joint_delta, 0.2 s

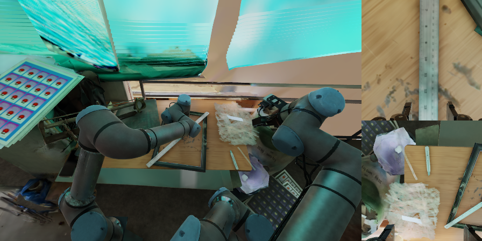R joints 45 -127 111 -94 -71 -42, 369 -385 419, 47 0 -88, -1 100 -1, 87. L joints 47 -55 86 -120 -90 0, 591 -34 54, 0 0 -100, 67 75 0, 48. Camera -79 -6 959, 65 -1 -76, 1 -100 2

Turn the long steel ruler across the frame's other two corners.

L500521517462500500493
